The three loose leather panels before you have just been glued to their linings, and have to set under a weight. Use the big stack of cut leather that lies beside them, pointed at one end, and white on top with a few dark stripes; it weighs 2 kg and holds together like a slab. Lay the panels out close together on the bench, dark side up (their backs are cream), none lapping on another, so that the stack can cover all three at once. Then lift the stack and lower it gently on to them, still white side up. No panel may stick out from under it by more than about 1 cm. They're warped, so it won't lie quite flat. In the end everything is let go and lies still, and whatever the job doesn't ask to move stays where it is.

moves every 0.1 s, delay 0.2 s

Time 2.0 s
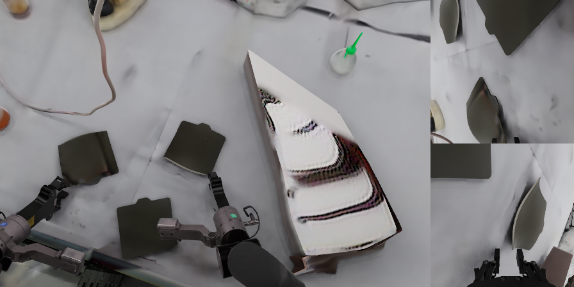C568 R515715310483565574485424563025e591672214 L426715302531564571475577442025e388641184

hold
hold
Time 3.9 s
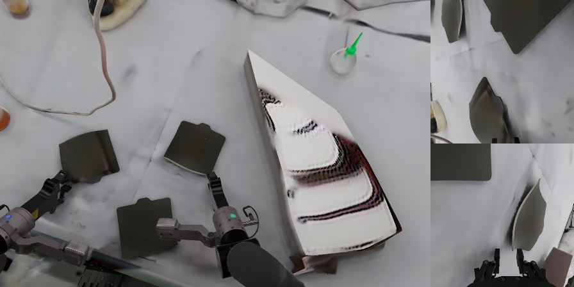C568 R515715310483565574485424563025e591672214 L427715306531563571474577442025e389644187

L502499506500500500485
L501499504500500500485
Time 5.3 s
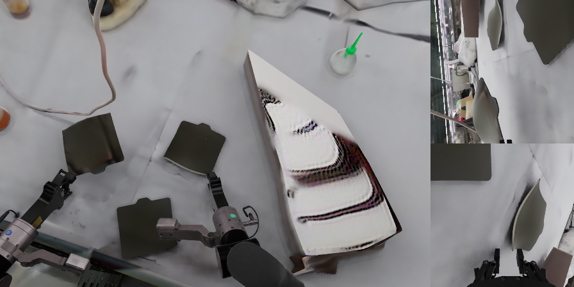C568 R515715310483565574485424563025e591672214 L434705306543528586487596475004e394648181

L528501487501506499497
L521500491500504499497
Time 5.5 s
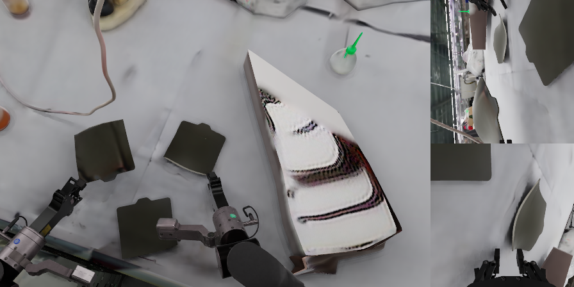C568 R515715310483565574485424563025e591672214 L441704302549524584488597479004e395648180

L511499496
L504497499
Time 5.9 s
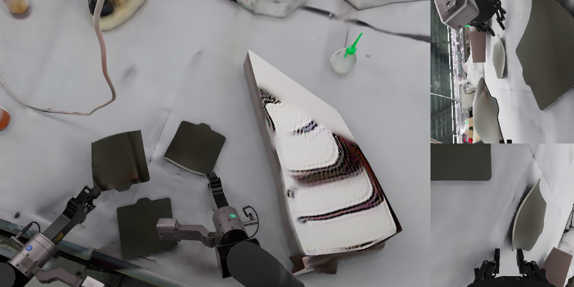C568 R515715310483565574485424563025e591672214 L448705299553524581487597479004e395648179

L500497501
L500497501
L500497501
L500498501
hold
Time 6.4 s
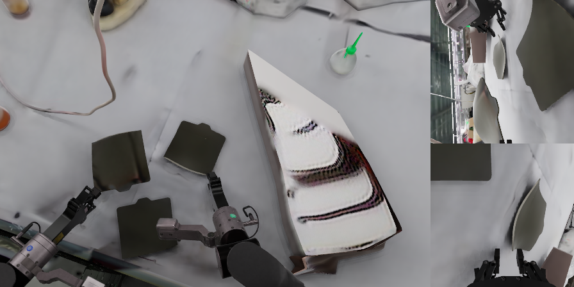C568 R515715310483565574485424563025e591672214 L448705299553524581487597480004e395648179

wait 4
R498500506 L498505497495501505497
R496501513 L497511494489501510497
R496501515 L497513494485501513497
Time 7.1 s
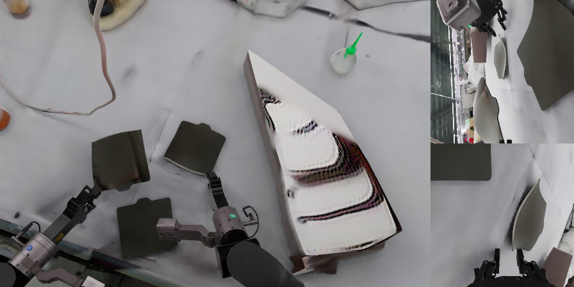C568 R514715310483565574485424563025e590672215 L448705299553526581486597478003e394647179

R498501515 L499514495484501514497
R499500510500500500485 L500511498487501511497
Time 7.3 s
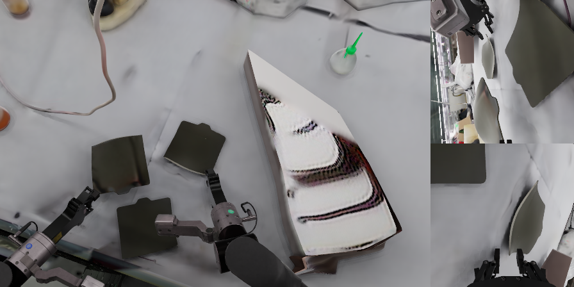C568 R513716313482564574484424563025e589673216 L447708298550538578477593470003e392645180

R500500506500500500485 L501509500490501508497
R500500502500500500480 L502507500494501505514
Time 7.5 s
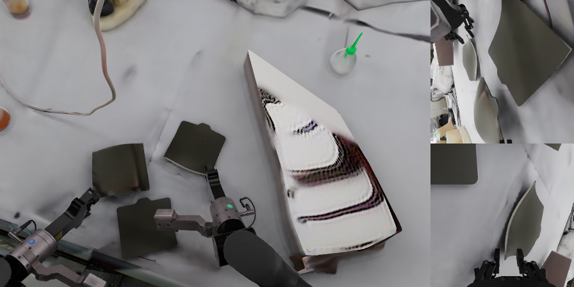C568 R513716315482564574484423562023e588673218 L446712297546551573468586460003e390643182

R500499501500501500488 L502503500497501503510
R500496501503501502500 L500502497498501501514
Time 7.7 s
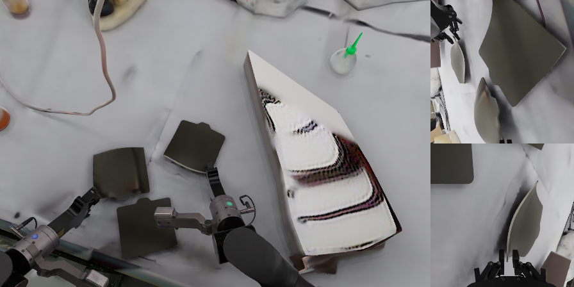C568 R513716316482564574484423562009e588673219 L446713297543558569463581455004e390643183

R501493501507500502500 L499501495499500500507
R502491498512500503500 L495499490500500500508
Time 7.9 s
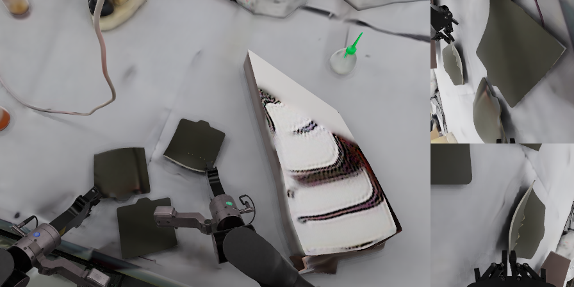C568 R513715317482563575485422561004e588673218 L446714297543560568462580454013e389643184

R502488498515500504497 L493496487500500500505
R492486500516496505500 L492490485496499496540
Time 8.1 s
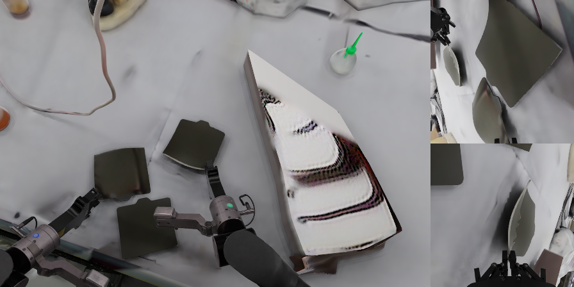C568 R512712318481557580487418555003e588673216 L446713296543560568462580454019e389642184

R484483506518493506500 L492484484492498492540
R471487513512489504500 L492479486489497488536
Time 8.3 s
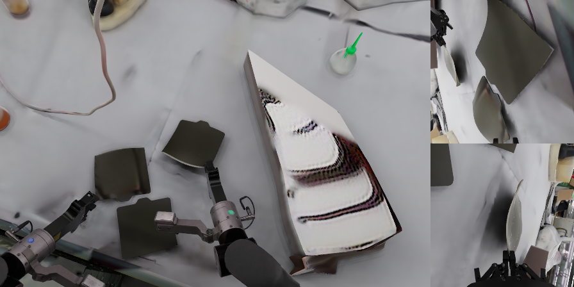C568 R511709318478546586489411544002e589673212 L444712293543560568463580453028e387638182

R461492517504485502499 L494477487486496484518
R455490523502483501499 L495479491487496485508
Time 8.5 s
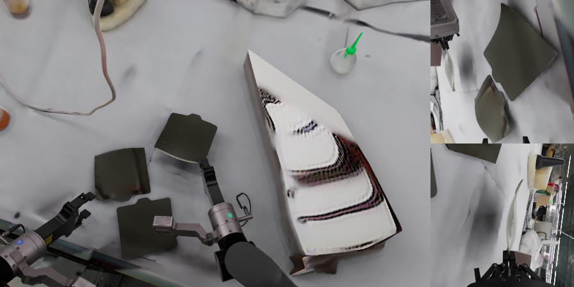C568 R507705320471534589489406532002e588673212 L443708290547561564471579446058e386633181

R456493524502483500499 L496482494488497486500
R455498524501483500499 L497487497491498489500
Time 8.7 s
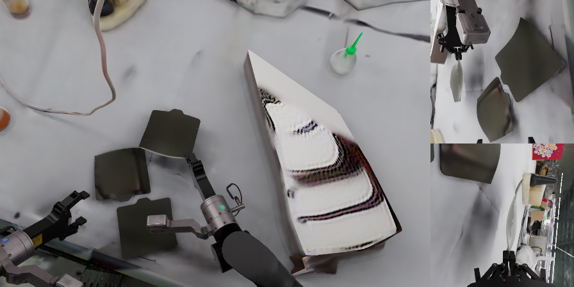C568 R498704323459532586487405529002e586674217 L442703288552561559482576437069e384630180

R455501524501483500499 L496492499493498493500
R459502523501484500499 L498497499496499496500
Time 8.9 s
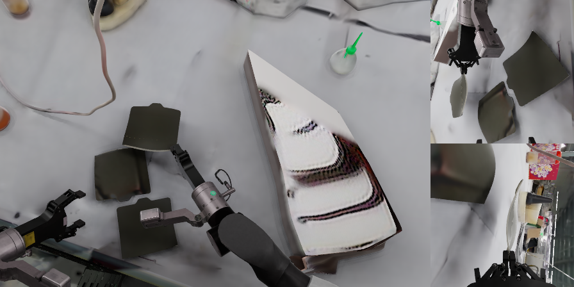C568 R488703328448531580483405527002e583674225 L442699287557561555491572431070e384628180

R462503522500486500499
R472503517500490499499
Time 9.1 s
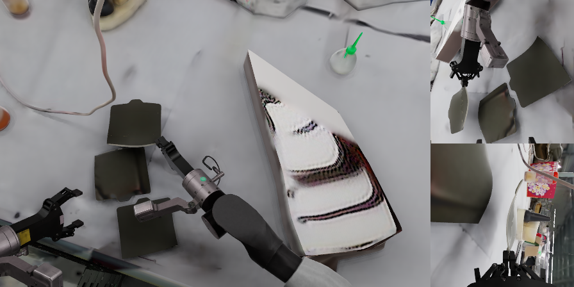C568 R479704332439531573480405524002e579673232 L441698287559560553495569428070e384627180

R479502513501492500499
R489501507501496500499
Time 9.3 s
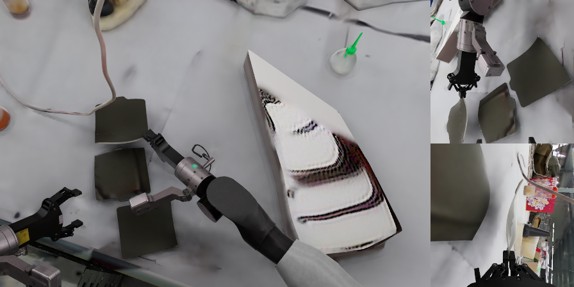C568 R473705335433531567478405523002e576672238 L441698287559560553495568427070e384627180

R498500504
hold
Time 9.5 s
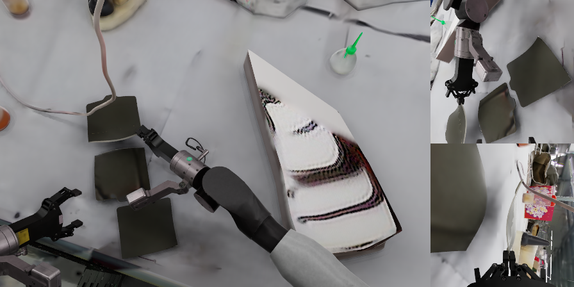C568 R468706338429531563477405521002e573671242 L441698287559560553495568427070e384627180

hold
hold
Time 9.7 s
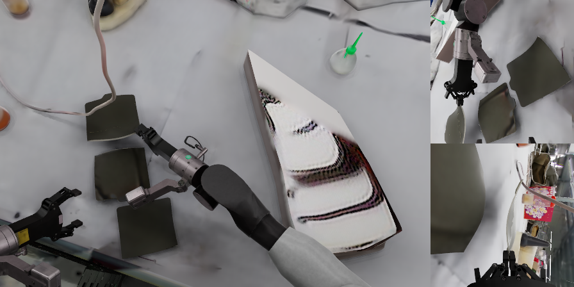C568 R468705339429531563477405520002e572670243 L441698287559560553495568427070e384627181

R501506500499500499499
R501511500498500498499
R500514499496499496499
R499514499495499494499
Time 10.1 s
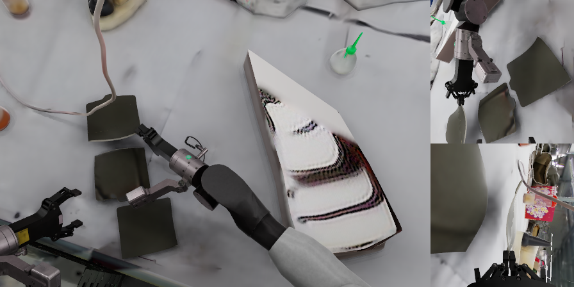C568 R468707339429532563476405521002e572670243 L441698287559560553495568427070e384627181

R499511500495500493499
R499509500494500493499
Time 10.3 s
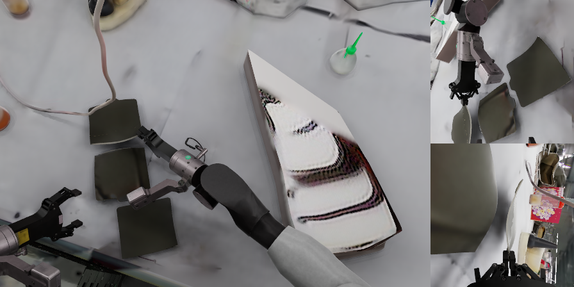C568 R468710339430537561472407524002e571670244 L441698287559560553495568427070e384627181

R499505501496500496514
R499502501498500498512
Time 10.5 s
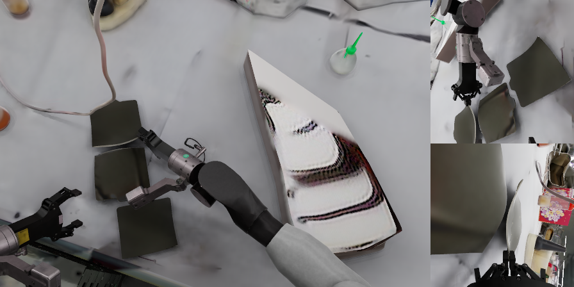C568 R468713338432543559467410528002e570670245 L441698287559560553495568427070e384627181

R500502499499500499509
hold
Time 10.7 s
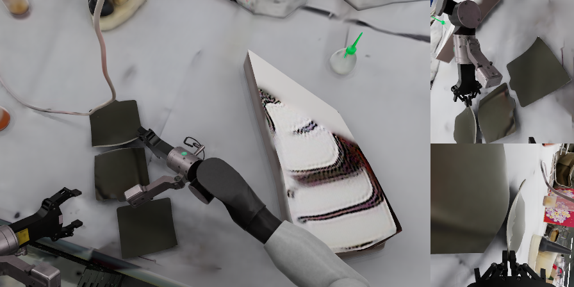C568 R468714339433546558465411530008e570669246 L441698287559560553495568427070e384627181

hold
hold
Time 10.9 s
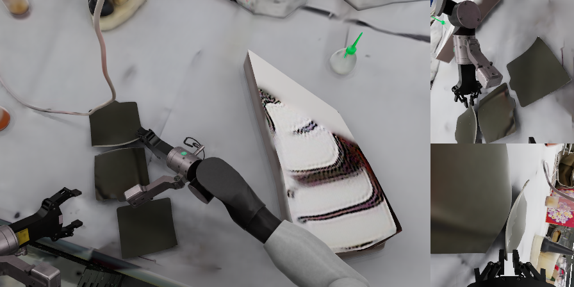C568 R468714339433547558464412530012e570669246 L441698287559560553495568427070e384627181

hold
R507498494
R515496487
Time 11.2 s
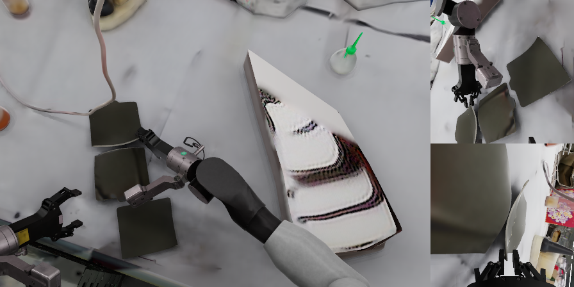C568 R468714339433547558464412530012e570669246 L441698287559560553495568427070e384627181

R527485485497501499500
R533472486496502500500
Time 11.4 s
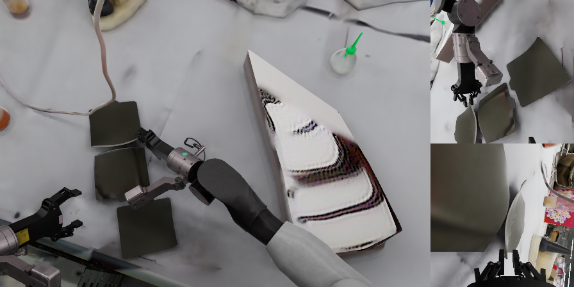C568 R468713338433546558465411530012e571669246 L441698287559560553495568427070e384627181

R544461494496503501487
R553462498494503501487
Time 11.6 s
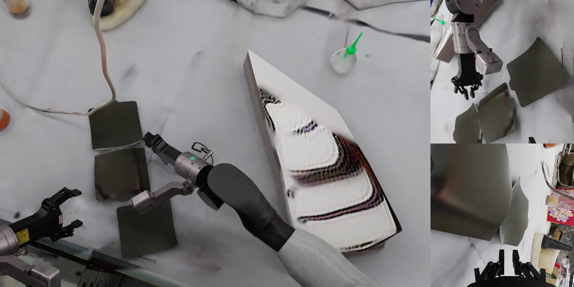C568 R475709333434548557464413533012e578669242 L441698287559560553495568427070e384627181

R560464504494503500495
R561467504494503500500
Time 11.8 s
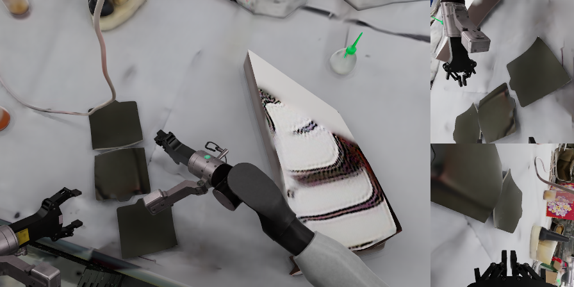C568 R484701332434550556466414537003e586668240 L441698287559560553495568427070e384627181

R564474503494504500500 L512500502499499500500
R567479500494504500500 L524501505499499499500
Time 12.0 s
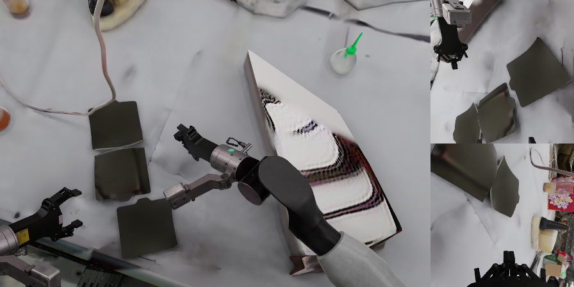C568 R493696332435552555467415541000e592666238 L441698287559560553495568427070e384627181

R569486498495503499500 L541500507499500497500
R570489498495503499500 L549500509498500496500
